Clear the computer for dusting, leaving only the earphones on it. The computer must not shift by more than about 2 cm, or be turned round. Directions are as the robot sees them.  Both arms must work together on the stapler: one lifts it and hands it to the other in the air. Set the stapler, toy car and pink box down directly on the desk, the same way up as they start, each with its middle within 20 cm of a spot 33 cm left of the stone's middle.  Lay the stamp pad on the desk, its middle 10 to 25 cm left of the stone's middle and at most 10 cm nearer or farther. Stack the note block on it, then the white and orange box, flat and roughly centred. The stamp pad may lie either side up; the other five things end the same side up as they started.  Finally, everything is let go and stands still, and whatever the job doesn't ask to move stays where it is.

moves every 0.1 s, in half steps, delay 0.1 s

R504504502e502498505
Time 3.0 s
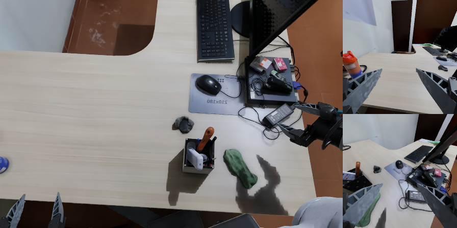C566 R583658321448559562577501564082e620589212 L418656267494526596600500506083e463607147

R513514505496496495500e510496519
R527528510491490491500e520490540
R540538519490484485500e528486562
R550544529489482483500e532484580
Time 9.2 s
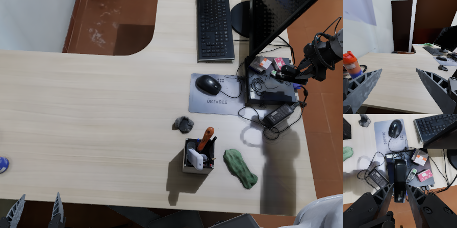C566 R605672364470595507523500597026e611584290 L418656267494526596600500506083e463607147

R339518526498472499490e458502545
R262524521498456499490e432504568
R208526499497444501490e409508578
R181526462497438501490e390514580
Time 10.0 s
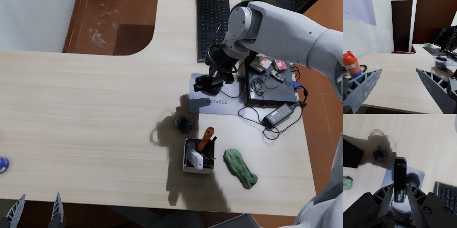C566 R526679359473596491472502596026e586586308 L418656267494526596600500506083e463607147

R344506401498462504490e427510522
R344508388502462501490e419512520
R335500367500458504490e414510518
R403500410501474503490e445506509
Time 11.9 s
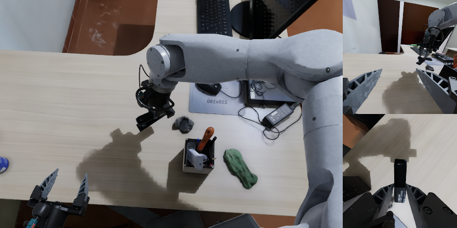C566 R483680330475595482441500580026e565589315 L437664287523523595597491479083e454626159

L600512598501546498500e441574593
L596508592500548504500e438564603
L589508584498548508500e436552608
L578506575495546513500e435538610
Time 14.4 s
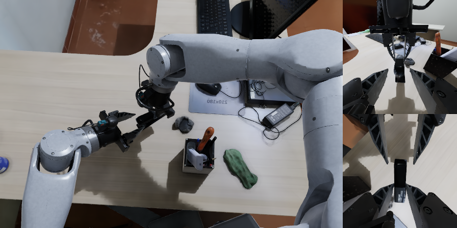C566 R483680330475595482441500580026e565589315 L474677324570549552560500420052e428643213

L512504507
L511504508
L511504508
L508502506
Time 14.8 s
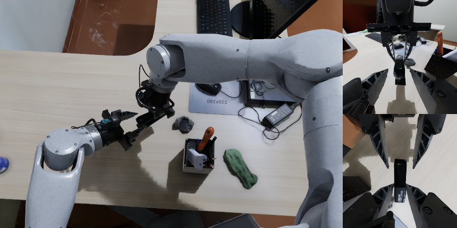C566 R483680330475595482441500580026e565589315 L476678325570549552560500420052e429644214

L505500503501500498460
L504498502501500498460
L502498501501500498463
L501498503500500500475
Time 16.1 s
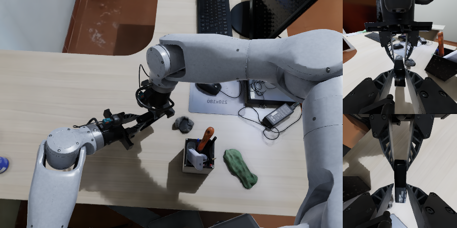C566 R483680330475595482441500580037e565589315 L477678326570549552560500420026e430644215

hold
hold
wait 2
R510490507
R518480514
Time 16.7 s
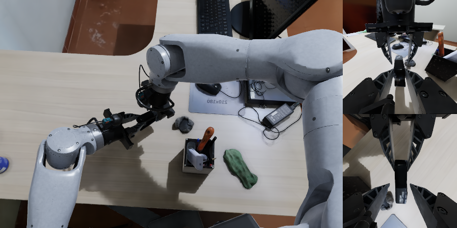C566 R483680330475595481440500580048e565589315 L477678326570549552560500420026e430644215

R534462525500504500500
R548452530502506501500
R562440533502516501500
R573432530500524500500
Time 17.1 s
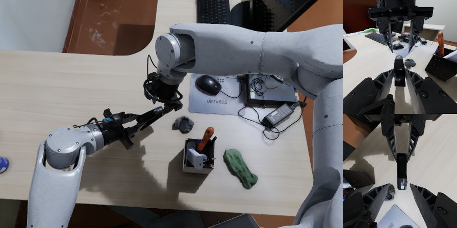C566 R492671335475595482444501583048e574584313 L477678326570549552560500420026e430644215

R577428530502526501500
R579426531502526501500
R566438526502522501500
R552450521502518501500
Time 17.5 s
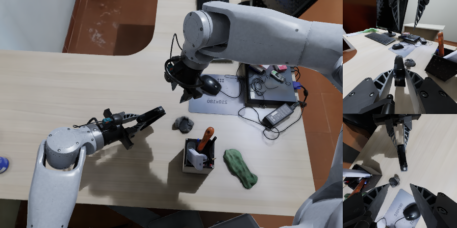C566 R506658340472595487459500591048e586578309 L477678326570549552560500420026e430644215

R528474511499510502500
R511490506
hold
hold
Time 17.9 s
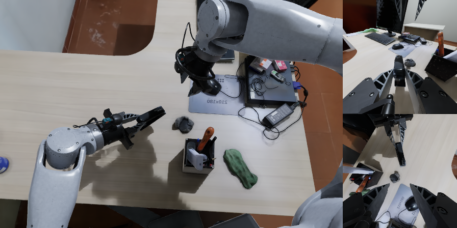C566 R509655341471595488463500593048e591577307 L477678326570549552560500420026e429644214

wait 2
L468516488499494497490e493496483
L388550452493484492490e473484440
L283582405489468492490e449460400
L211580367489458499490e436434378
L314546408493474505490e461454425
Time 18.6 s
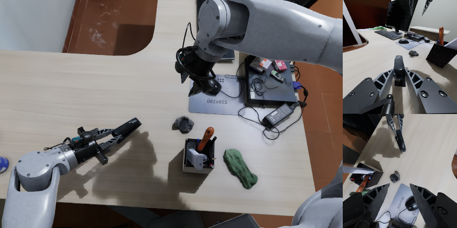C566 R510654341471595488463500593048e591577306 L441688309563546563573493432026e422637200

L322514410500476509490e463446437
L306480404509474509490e458432435
L320486416501476514490e464438449
L428492462501492507490e485472481
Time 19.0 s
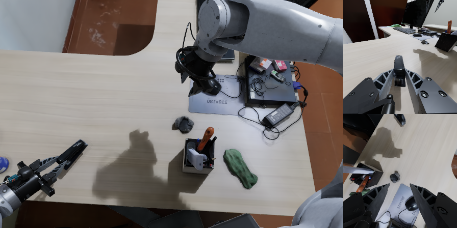C566 R510654341471595488463500593048e591577306 L410688294551547572582498443026e415628188

L485500490
hold
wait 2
L497508501
L497516501
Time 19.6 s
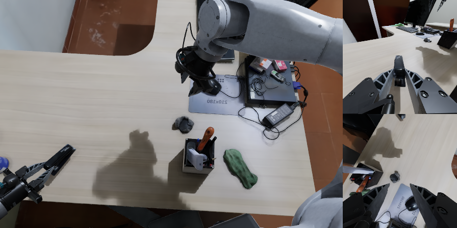C566 R510654341471595488463500593048e591577306 L405688291549548573583500445026e414625186

L500526500
L502534501
L501534503
L501530503
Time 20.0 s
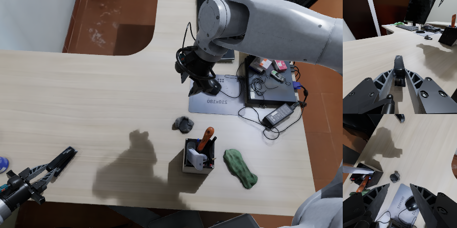C566 R510654341471595488463500593048e591577306 L404693291548548573583500445026e414627188

L499520502
L501514503
L500506504500500500526
L501502503500500500526
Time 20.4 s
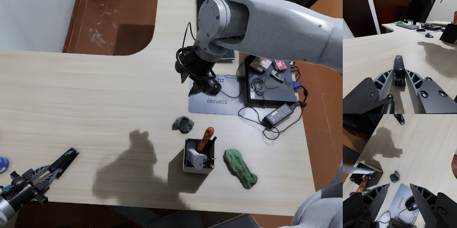C566 R510654341471595488463500593048e591577306 L404697291548548573583500445027e415629191

L500502500500500500520
hold
hold
hold
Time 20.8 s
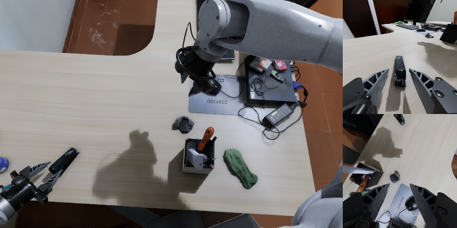C566 R510654341471595488463500593048e591577306 L404697292548548573583500445049e415628190

hold
L493488487
L485476476
L471458460
L466446448
L458436439
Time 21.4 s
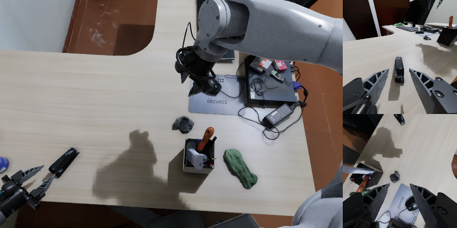C566 R510654341471595488463500593048e591577306 L401690286549547574583500445049e414624186

L456430434
L462440444
L471454453
L486476475
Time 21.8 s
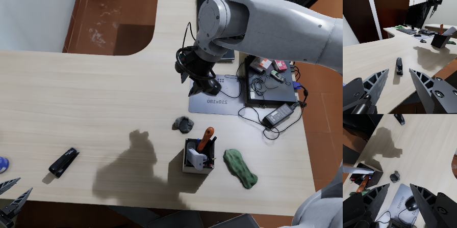C566 R510654341471595488463500593048e591577306 L393676274549547573583500445049e412615178

L495494493
hold
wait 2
R506506506499506502500e504502497
R528522524493518505500e515508492
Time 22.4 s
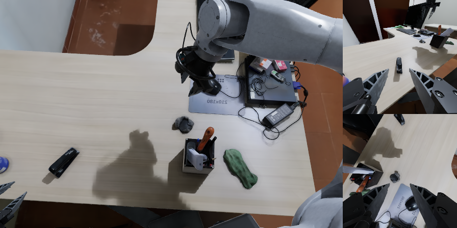C566 R510654341470595488464500593048e592577306 L392675273548548573583500445049e412614176

R563548547487536511500e530518482
R602572572484556517500e545526472
R646586587484572517500e554530463
R693594598490582515500e557530456
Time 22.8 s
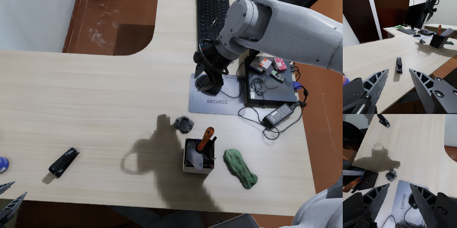C566 R526665354454589493499508600048e599581301 L392675273548548573583500445049e412613176

R735596595496588512500e559526450
R769588582504590505500e556522446
R781570559508584498500e550516445
R769550532511574492500e542512450
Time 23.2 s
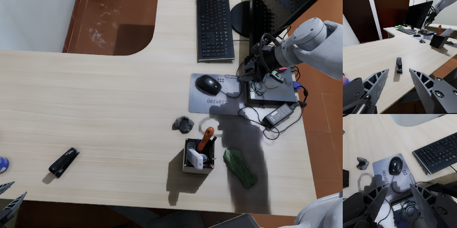C566 R575681373453585525557508582048e609585292 L392675273548548573583500445049e412613176

R721532511512556490500e531506460
R641518498506534492500e518502475
R559508495501514494500e507502490
R513502498
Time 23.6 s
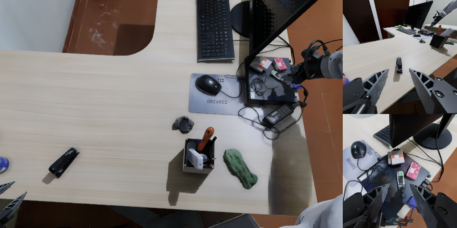C566 R605685374466585541577500564048e614586286 L392675273548548573583500445049e412613176

hold
hold
hold
R499510502
R498518504
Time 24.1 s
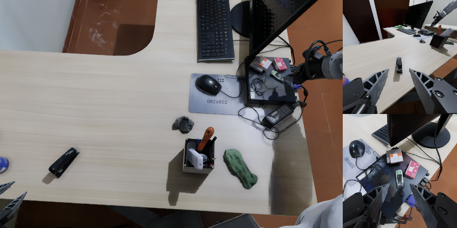C566 R606685374467585541578500563048e614587286 L392675273548548573583500445049e412613176

R494526506
R492532507
R493530505
R492530502
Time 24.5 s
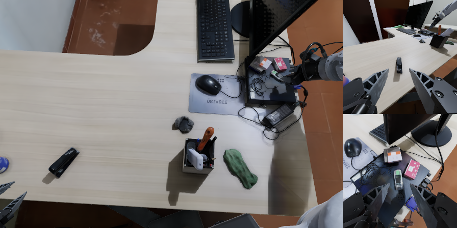C566 R606689376467585542578500563048e612589289 L392675273548548573583500445049e412613176

R494530503
R493522501
R493516501
R495512504
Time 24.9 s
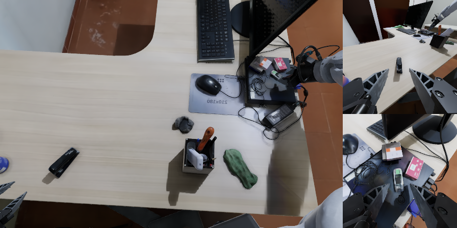C566 R605694376467585541578500563048e609592291 L392675273548548573583500445049e412613176

R495508502500500500460
R496504500500500500460
R496500500500500500467
R499500502500500500478
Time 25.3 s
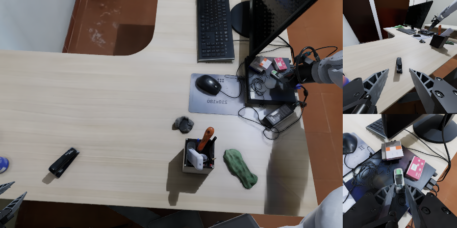C566 R604695376467585541578500563023e608593292 L392675273548548573583500445049e412613176

R499500502502500501478
R499500502502500501478
R496484495
R494468490
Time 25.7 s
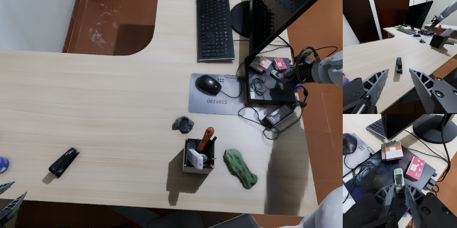C566 R604695376467585541578500563023e609592291 L392675273548548573583500445049e412613176

R473444479
R449430468
R443430474
R454438485
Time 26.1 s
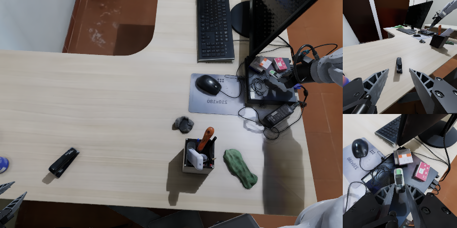C566 R597685371468586540577499563023e616585283 L392675273548548573583500445049e412613176

R477466492
R492486498
hold
hold
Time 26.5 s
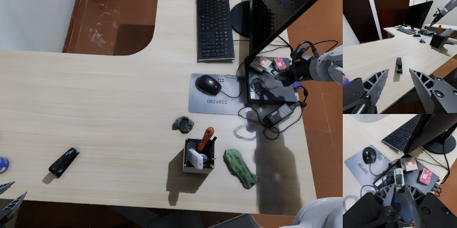C566 R593679369467585541578500563023e620584277 L392675273548548573583500445049e412613176

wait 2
R494500503500498500490e496500507
R468502513500494500490e490500519
R431506522500488500490e478502538
R394510530501482498490e465502556
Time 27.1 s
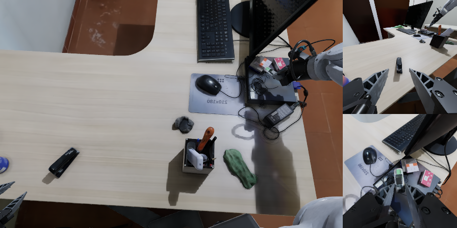C566 R589680371466585541576499565023e618584280 L392675273548548573583500445049e412613176

R362516529499478497490e452504569
R330522521499472497490e438506578
R302526510501468498490e424508584
R281528495498466499490e409510585
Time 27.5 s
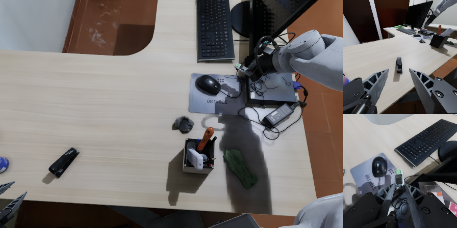C566 R562683377462585536566497575023e608584293 L392675273548548573583500445049e412613176

R265532470498462499490e395514582
R256534447498460499490e384516574
R252536420497460501490e373518564
R258536396497460501490e366520551
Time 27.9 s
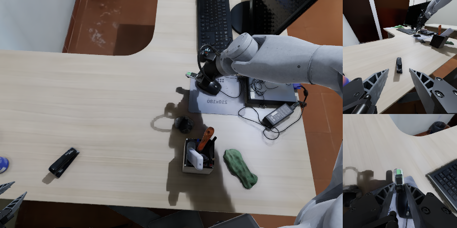C566 R516688371455585526546497589023e588587307 L392675273548548573583500445049e412613176

R268532374497460501490e365522537
R284528356497462501490e365522523
R304524344497464501490e370520510
R330520339497466501490e378518499
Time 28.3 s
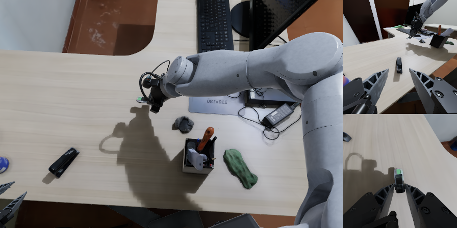C566 R473694348450585514523498597023e562591314 L392675273548548573583500445049e412613176

R357516343497470501490e392516490
R385512355497474501490e406514484
R412508376497478501490e424512485
R437506405497484501490e444508486
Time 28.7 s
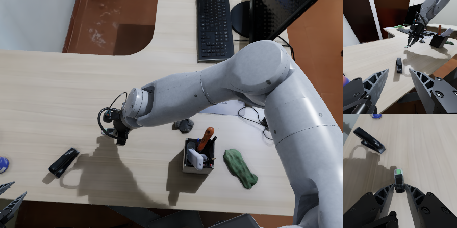C566 R446696320447585504505499600023e543594313 L392675273548548573583500445049e412613176

R464504440497490501490e466506491
R486504475e485504494
R497502494
R499502497
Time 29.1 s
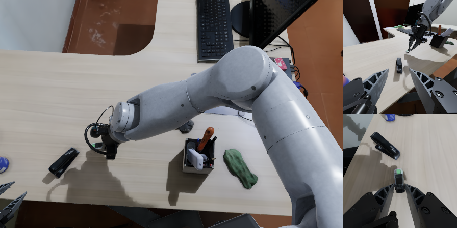C566 R440696310447585500499500600023e536595311 L392675273548548573583500445049e412613176

R498502495
R498502495
R500502496
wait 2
R499510497
R498520499
R500526500
R500528500
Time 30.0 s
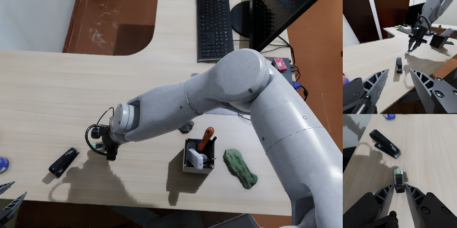C566 R439699310447585499499500600023e535596311 L392675273548548573583500445049e412613176

R501522498
R501516498
R500512500
R500506500501500498524
